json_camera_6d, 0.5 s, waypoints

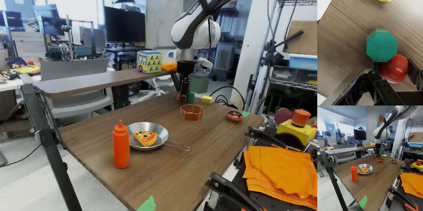R 107 -33 814, -4 93 36, -4 36 -93, 47. Camera 293, 6 -92 -38
{"arm": {"position": [0.107, -0.033, 0.814], "rotation": [0.998, 0.053, -0.019, -0.036, 0.355, -0.934], "gripper": 0.047}}

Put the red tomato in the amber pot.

{"arm": {"position": [0.106, -0.070, 0.788], "rotation": [0.998, 0.063, -0.018, -0.040, 0.371, -0.928], "gripper": 0.007}}
